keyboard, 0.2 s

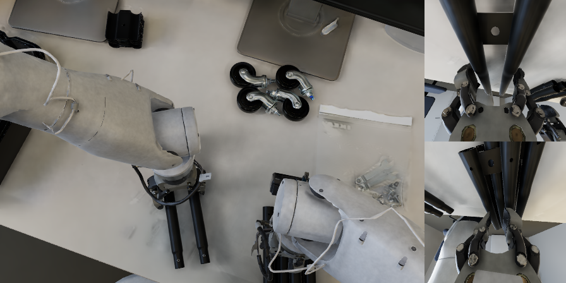R 131 828 33, -3 98 -18, 98 0 -18, 25. L -65 874 159, 3 98 -19, 98 1 19, 78. Camera 898, 0 96 30, 100 0 0

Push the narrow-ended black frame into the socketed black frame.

R> w1 x25 L> a3 f2 w1 x41
